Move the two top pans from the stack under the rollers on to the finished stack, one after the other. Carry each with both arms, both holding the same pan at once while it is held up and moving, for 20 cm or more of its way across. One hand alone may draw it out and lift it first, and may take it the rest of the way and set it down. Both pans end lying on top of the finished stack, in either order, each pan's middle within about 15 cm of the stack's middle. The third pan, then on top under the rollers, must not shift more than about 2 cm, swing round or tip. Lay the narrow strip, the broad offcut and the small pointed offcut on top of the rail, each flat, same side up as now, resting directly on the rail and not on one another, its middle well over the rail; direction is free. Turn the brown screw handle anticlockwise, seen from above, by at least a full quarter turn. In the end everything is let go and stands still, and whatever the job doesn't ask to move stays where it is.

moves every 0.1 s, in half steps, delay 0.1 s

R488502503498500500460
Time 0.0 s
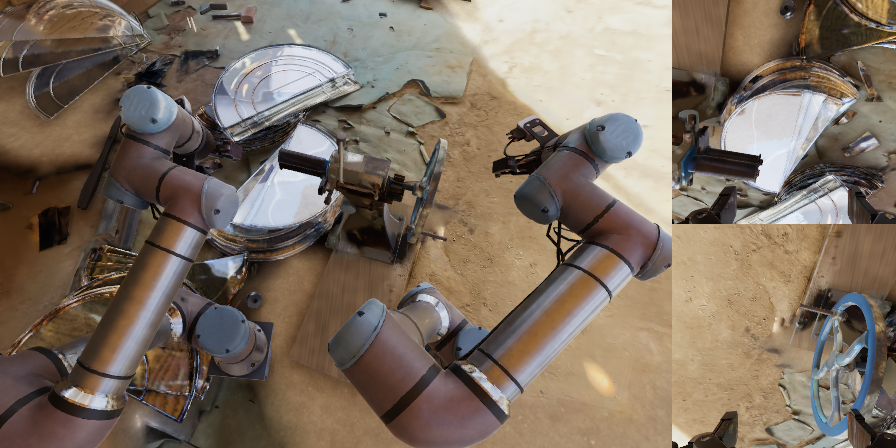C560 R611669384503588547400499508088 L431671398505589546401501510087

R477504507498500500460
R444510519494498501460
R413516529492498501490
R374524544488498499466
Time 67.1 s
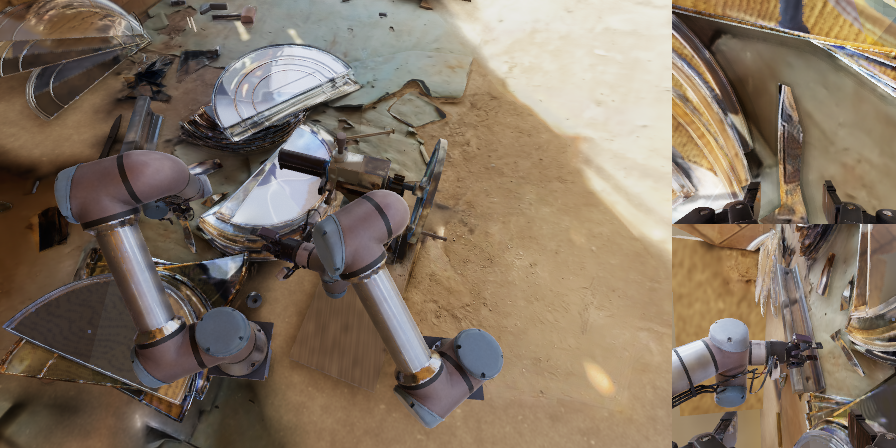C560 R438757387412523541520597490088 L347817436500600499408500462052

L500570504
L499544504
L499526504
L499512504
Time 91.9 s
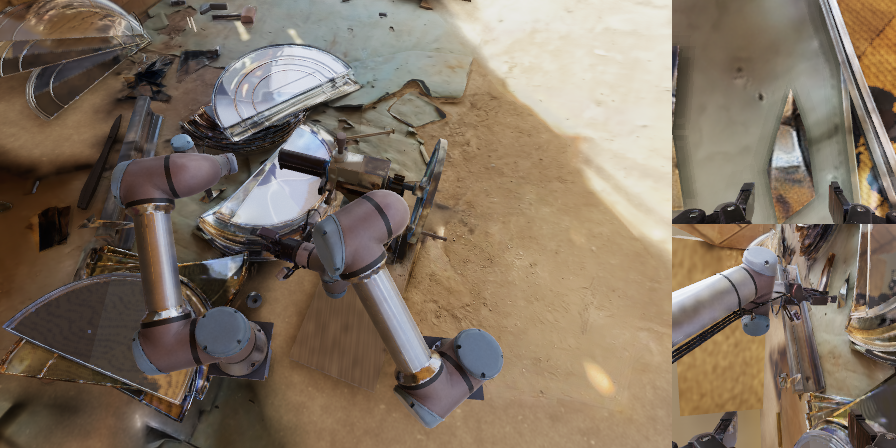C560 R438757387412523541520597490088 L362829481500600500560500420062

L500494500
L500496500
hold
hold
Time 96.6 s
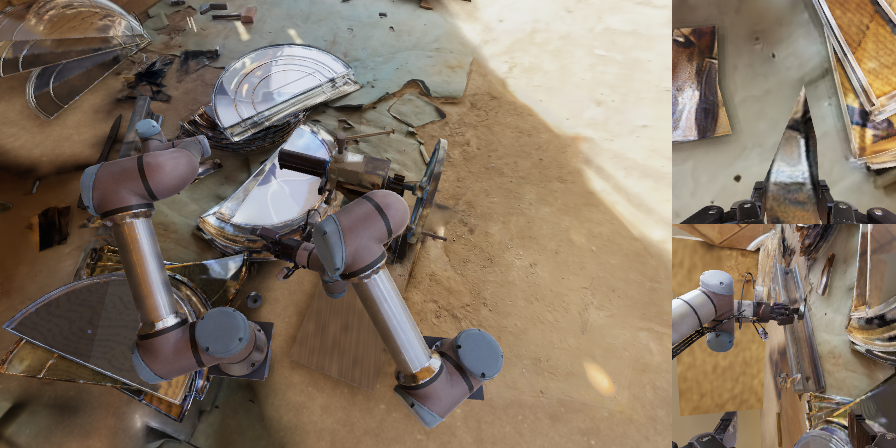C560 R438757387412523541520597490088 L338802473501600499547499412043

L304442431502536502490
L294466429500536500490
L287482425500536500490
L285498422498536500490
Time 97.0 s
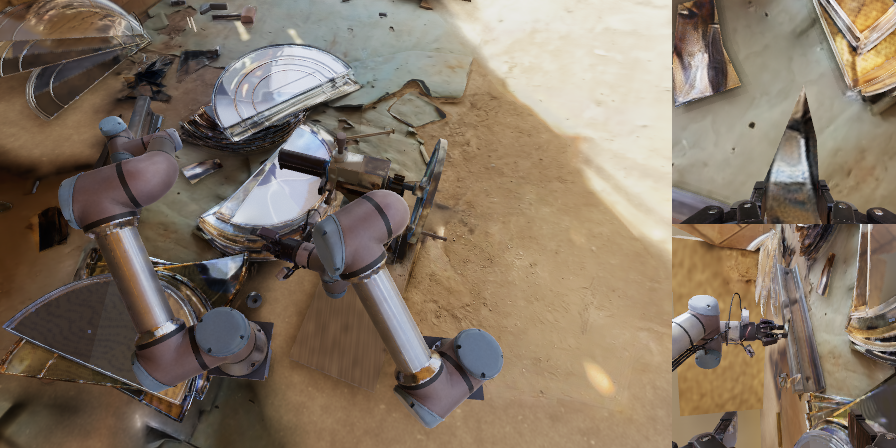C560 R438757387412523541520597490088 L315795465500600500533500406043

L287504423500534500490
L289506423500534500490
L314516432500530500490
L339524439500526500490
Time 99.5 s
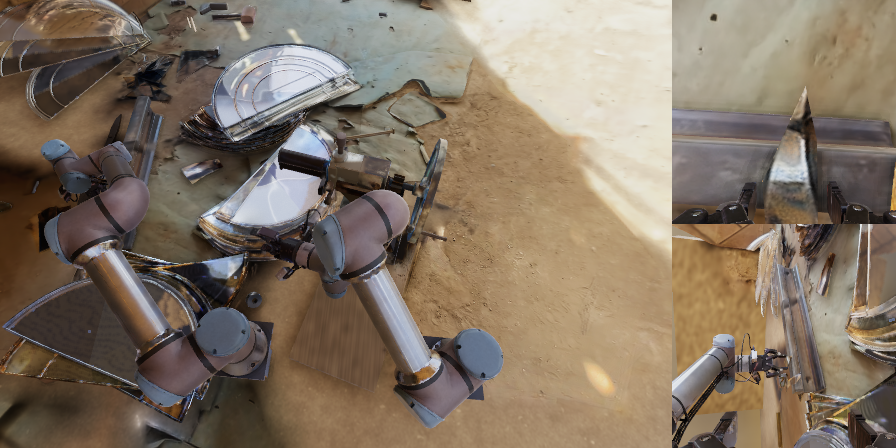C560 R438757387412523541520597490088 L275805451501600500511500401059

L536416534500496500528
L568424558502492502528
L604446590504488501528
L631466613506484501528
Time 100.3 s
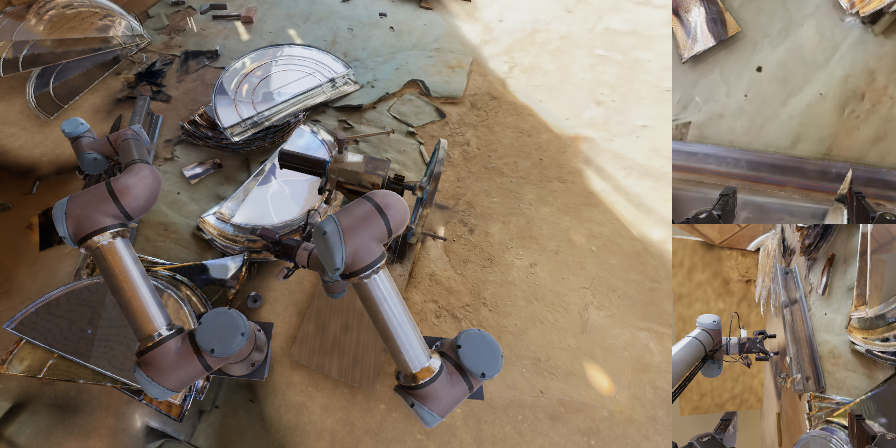C560 R438757387412523541520597490088 L297794470500600503521503402087

L668504641508480501500
L670510636508480501500
L671520632508480501500
L673530626506482501500
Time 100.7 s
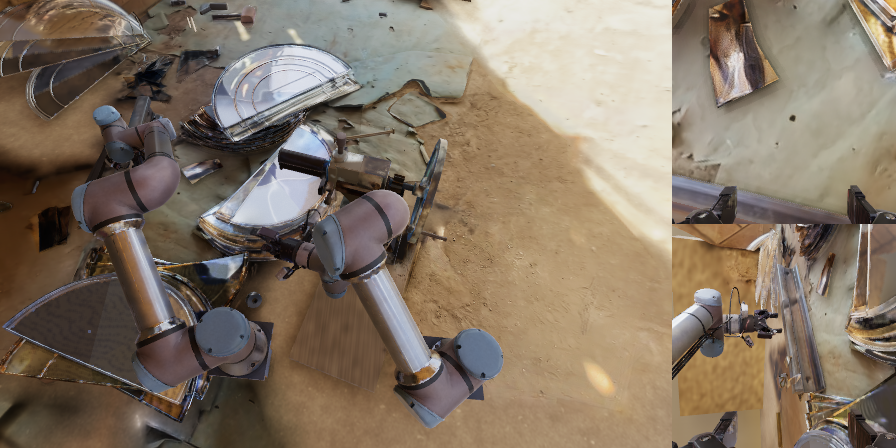C560 R438757387412523541520597490088 L316794487499600506528506404087

L676548618506482501500
L677558611506482501500
L677564609506482501500
L678570605506482501500
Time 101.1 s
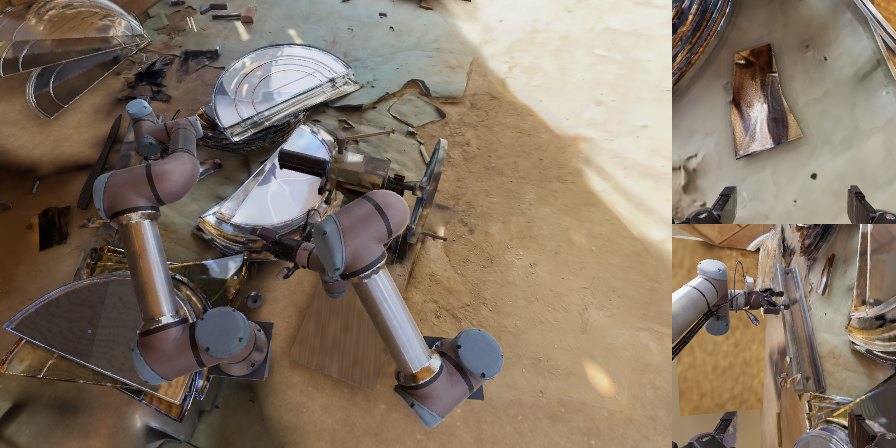C560 R438757387412523541520597490088 L337800501498600508536509407087

L663578601506484501500
L649584599506486501500
L614596591504488500500
L583604585502492500500
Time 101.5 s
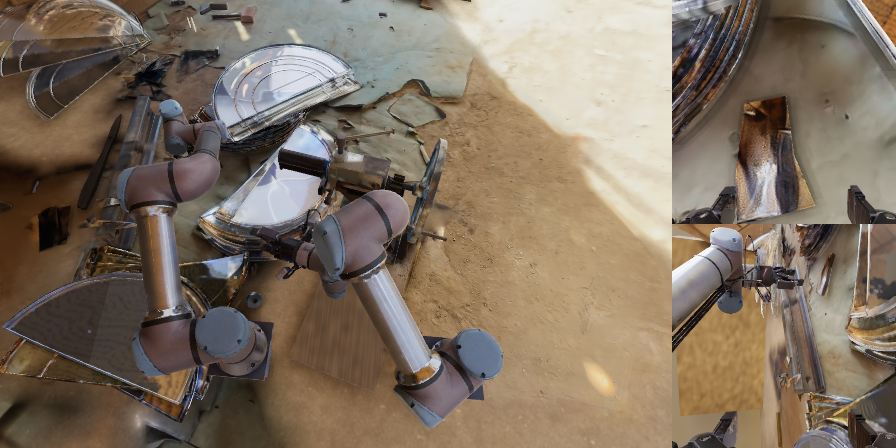C560 R438757387412523541520597490088 L356810513497599511541511410087

L553600572
L534594560
L519574544
L512556533
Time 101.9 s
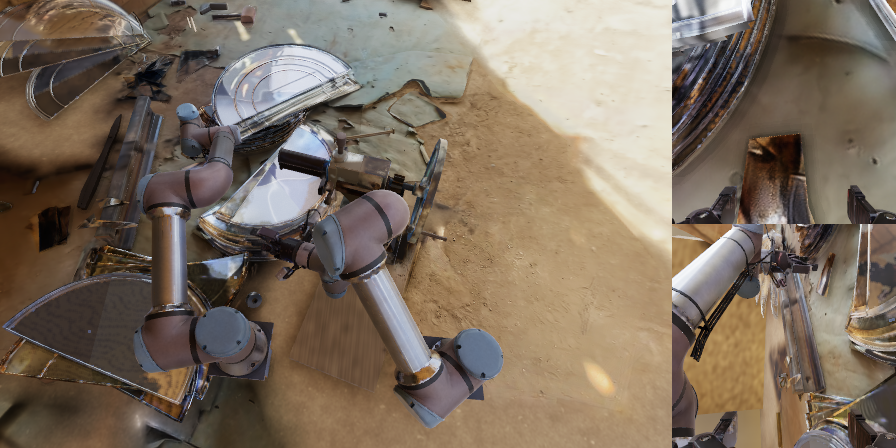C560 R438757387412523541520597490088 L362822522497599511543511411087

L506536519
L505522511
L503512506
L502506504
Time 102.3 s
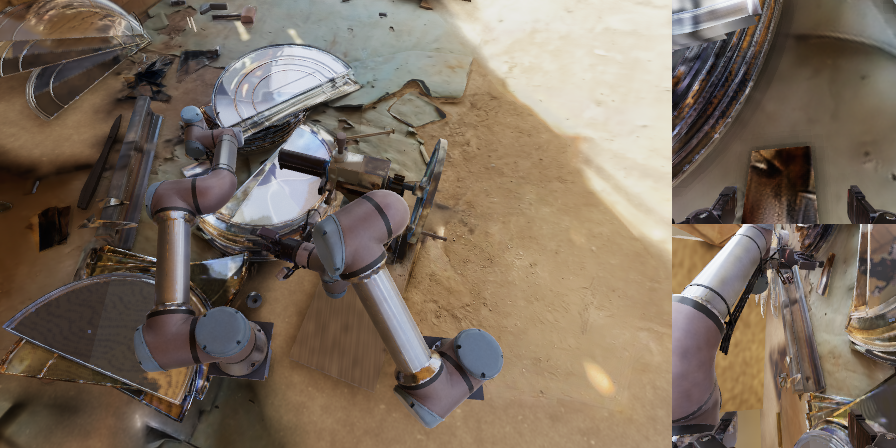C560 R438757387412523541520597490088 L363826524497599511543511411087

L502502502
hold
hold
hold
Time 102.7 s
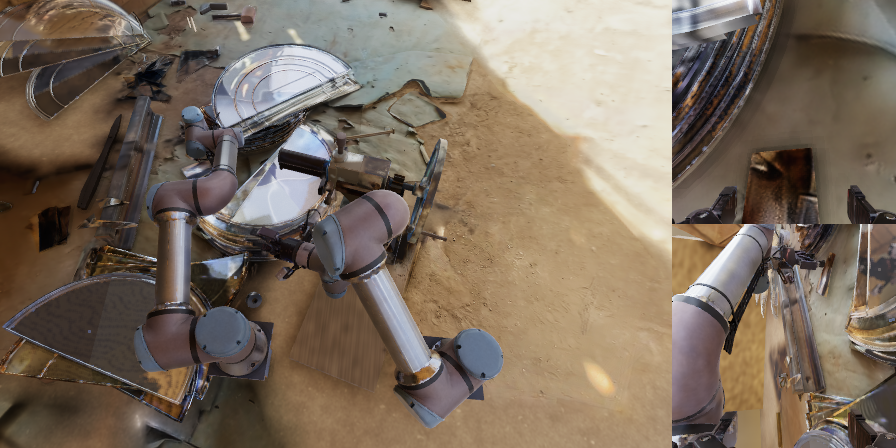C560 R438757387412523541520597490088 L363827524497599511543511411087

hold
hold
L500498500500500500460
L500498500500500500460
L494500499500500500460
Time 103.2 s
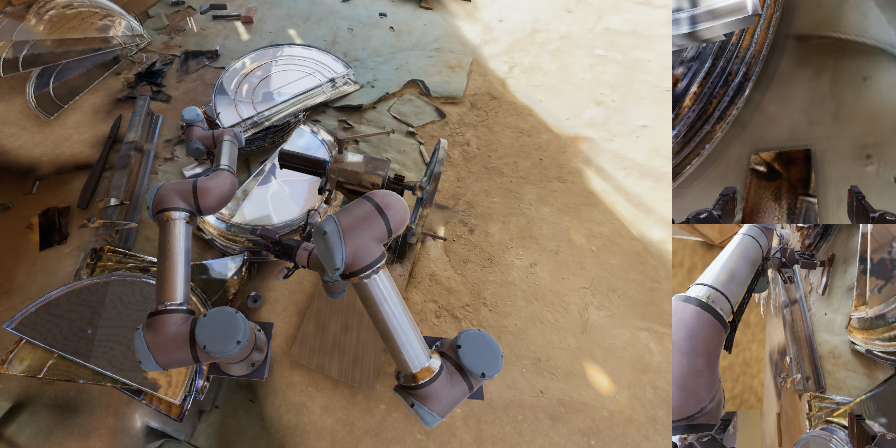C560 R438757387412523541520597490088 L363827524497599511543511411087

L489502495
L477506491502500500460
L464512486502500500460
L460518487502500500461
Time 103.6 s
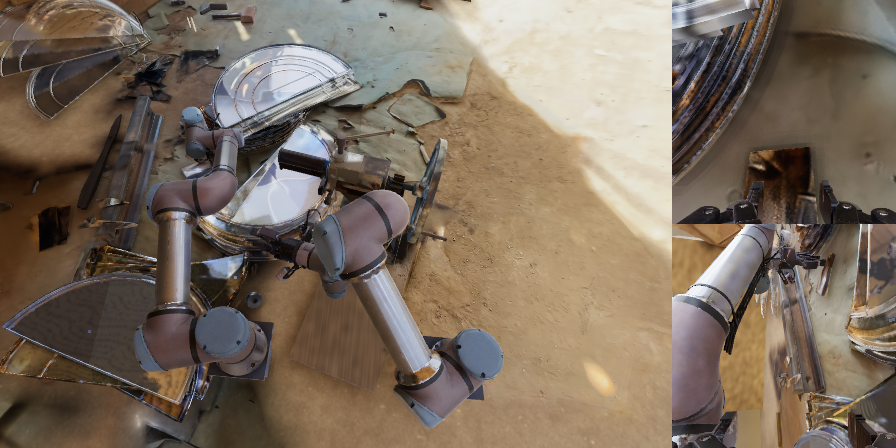C560 R438757387412523541520597490088 L362828523496599510544511411047

L462520488502500500462
L471528491502500500470
L481538492500500500483
L487536496
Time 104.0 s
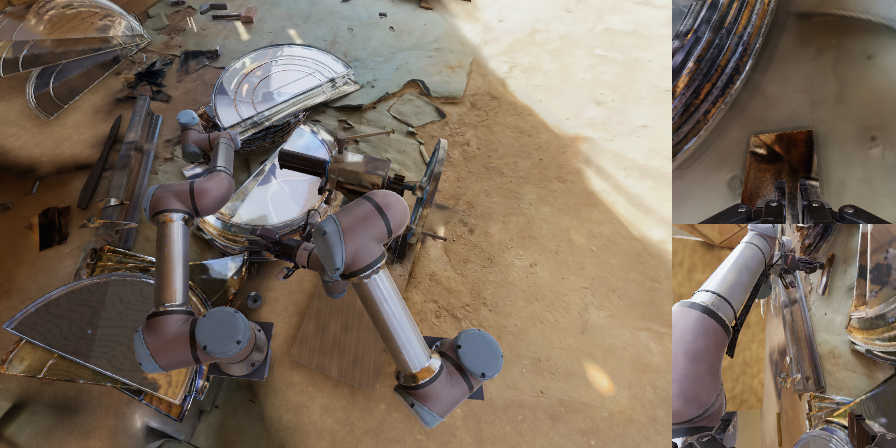C560 R438757387412523541520597490088 L358830522496599511544512411009

L494530497
L496522499
L498516498
L498510498
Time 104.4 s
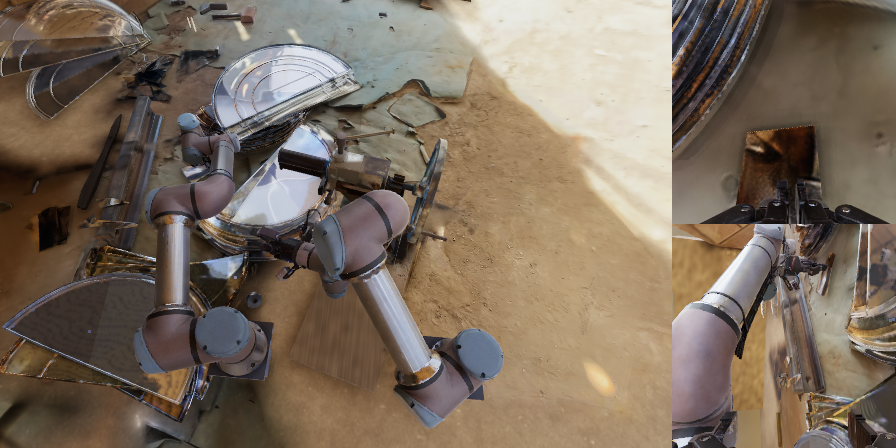C560 R438757387412523541520597490088 L357833522496599511544512411008

L498506498
L498504498
L498504498
hold
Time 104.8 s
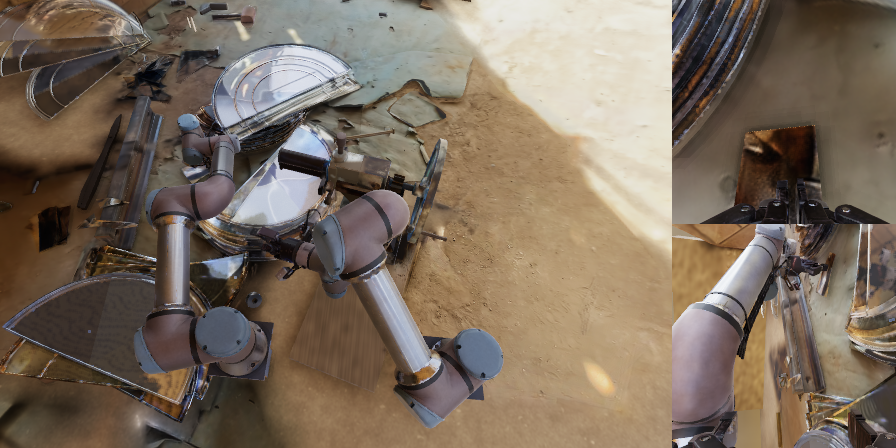C560 R438757387412523541520597490088 L357834522496599511544512411008

hold
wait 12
L498512502
L498512502
L501514490
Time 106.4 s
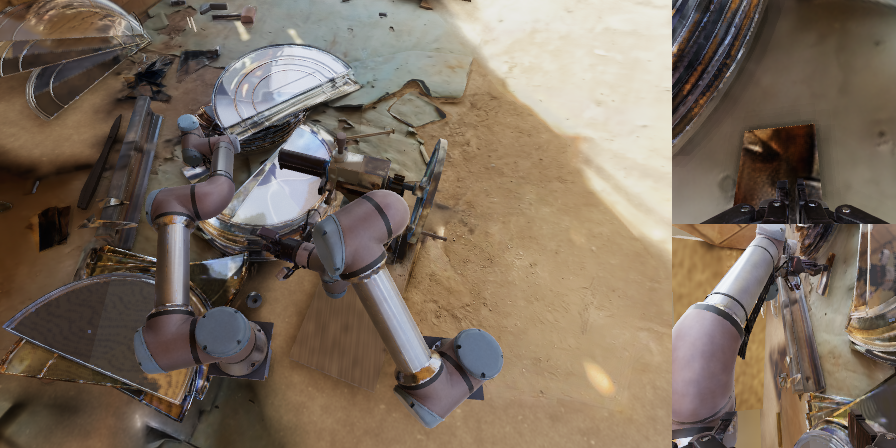C560 R438757387412523541520597490088 L357834522496599511544512411008

L503514477
L506512467
L506504467
L506502465
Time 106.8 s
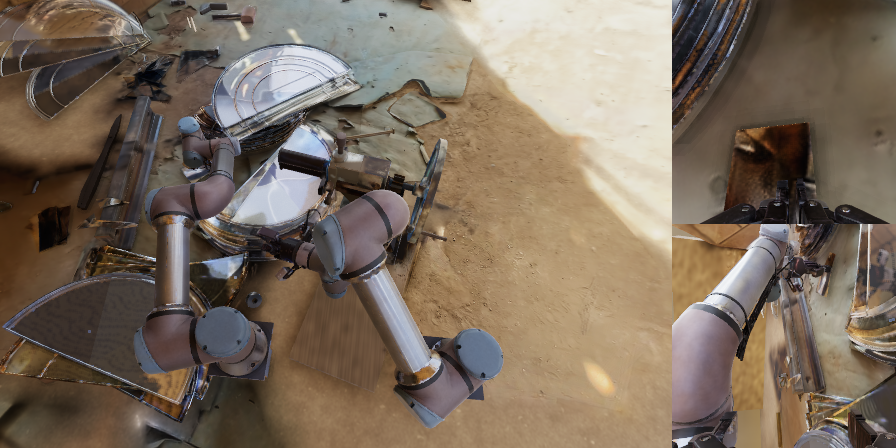C560 R438757387412523541520597490088 L357836519496599511544512411008

L506504465
L506502465
L506502467
L504502469
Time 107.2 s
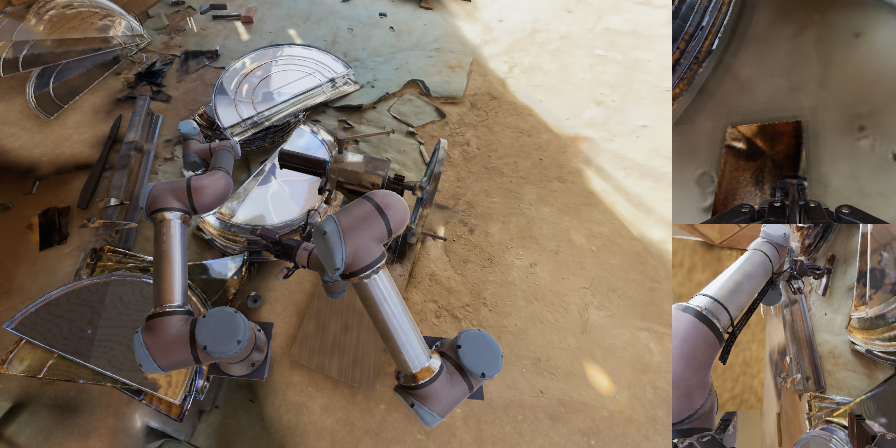C560 R438757387412523541520597490088 L358836516496599512544512411008

L505504471
L503502477
L504502479
L504504479
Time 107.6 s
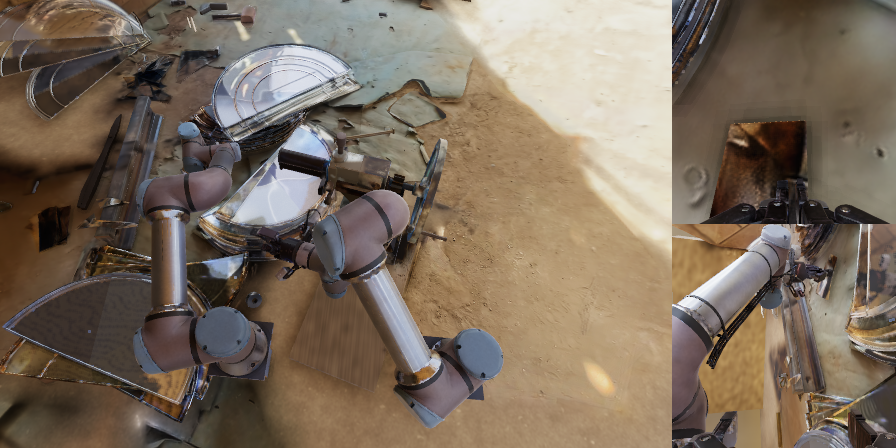C560 R438757387412523541520597490088 L359836513496599512544512411008

L502506482
L502506482
L502506484
L502506484
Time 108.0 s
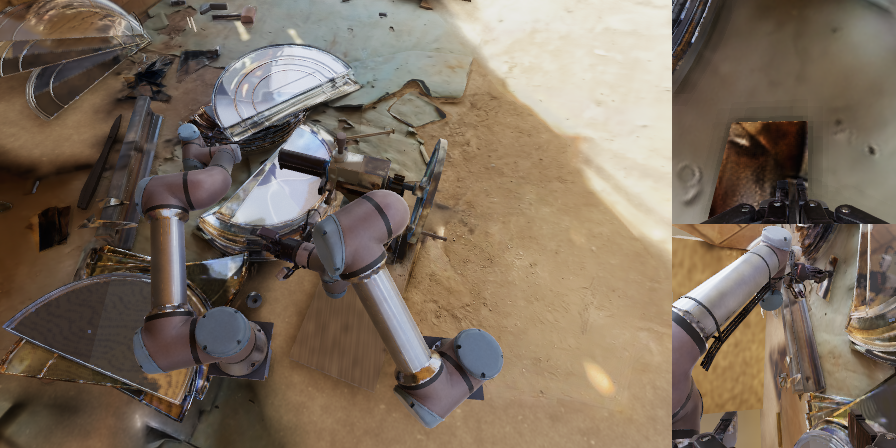C560 R438757387412523541520597490088 L359836511496599512544512411008

L502506484
L502504486
L502504486
L502504486
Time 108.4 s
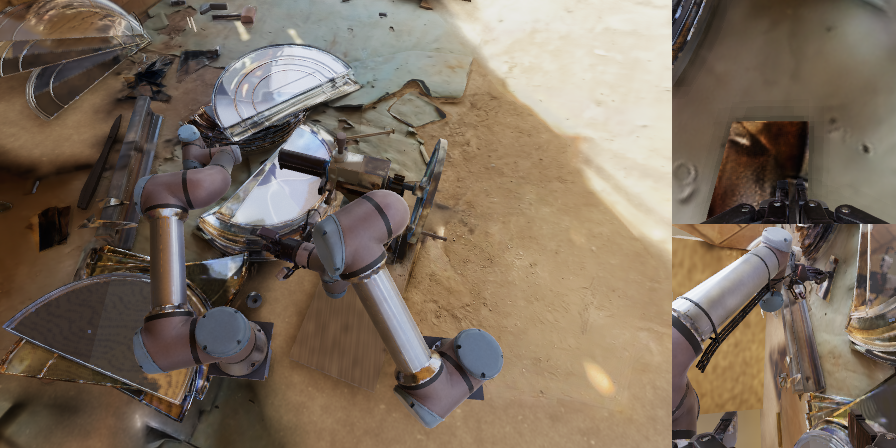C560 R438757387412523541520597490088 L359836510496599512544512411008

L502504486
L500504486
L501504488
L501504488
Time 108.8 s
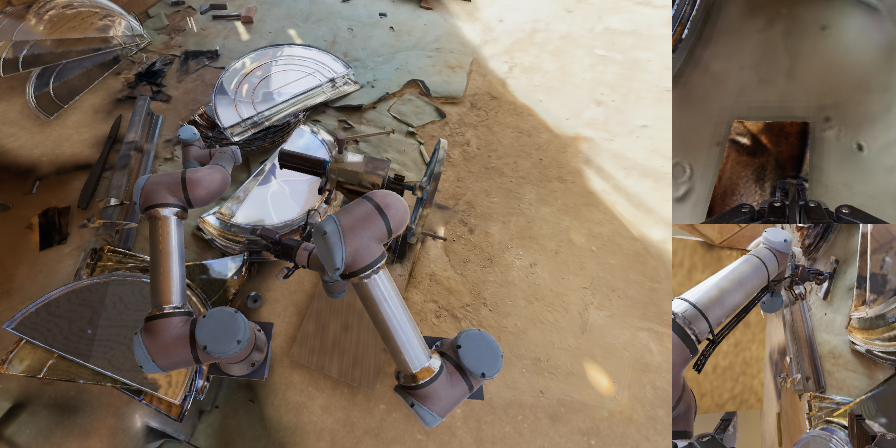C560 R438757387412523541520597490088 L359836509496599512544512411008

L501504488
L501504488
L501502488
L501502490
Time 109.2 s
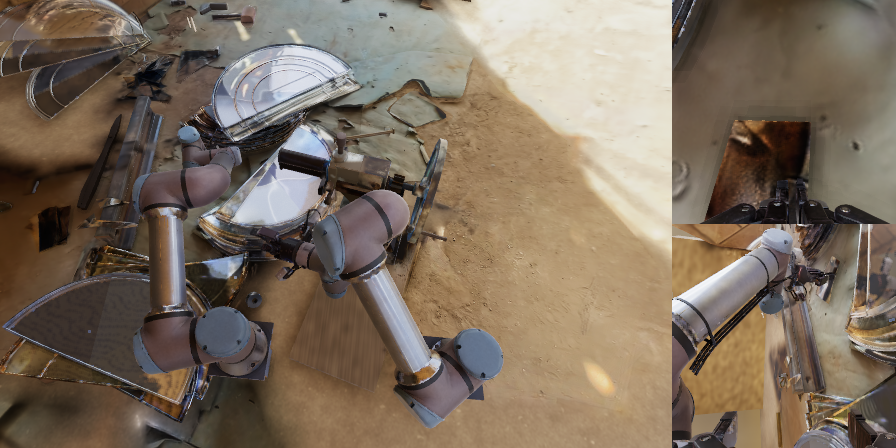C560 R438757387412523541520597490088 L360836508496599512544512411008

L501502490
L499502492
L499502494
L500500500
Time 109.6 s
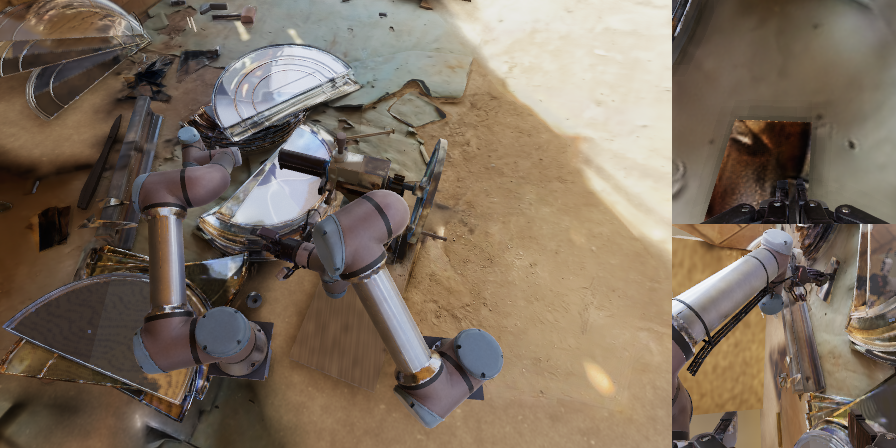C560 R438757387412523541520597490088 L360836507496599512544512411008

hold
hold
hold
hold
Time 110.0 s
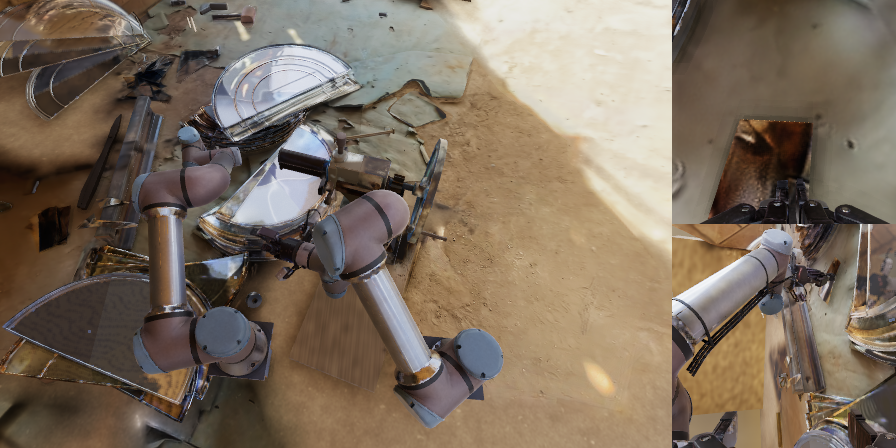C560 R438757387412523541520597490088 L360836507496599511544512411008

hold
hold
hold
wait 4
L500492498500500500535
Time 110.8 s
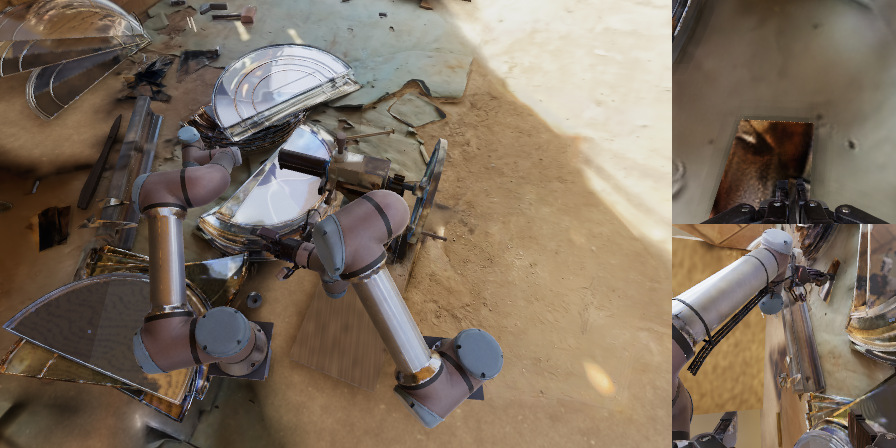C560 R438757387412523541520597490088 L360836507496599511544512411008

L500486498502500500535
L504472503500500500540
L507456509498500498540
L517454526492500497540
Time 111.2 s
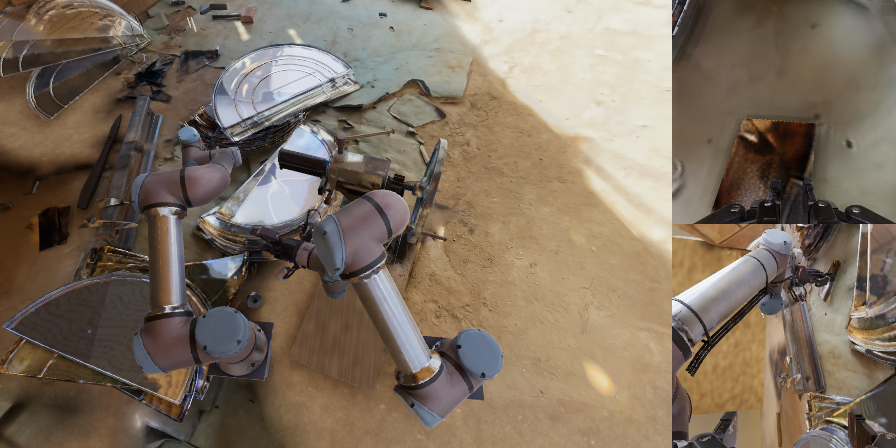C560 R438757387412523541520597490088 L360835507497599511544511411033

L529456541485500496540
L534462546483500494540
L536476544481500494539
L530484535485500496530
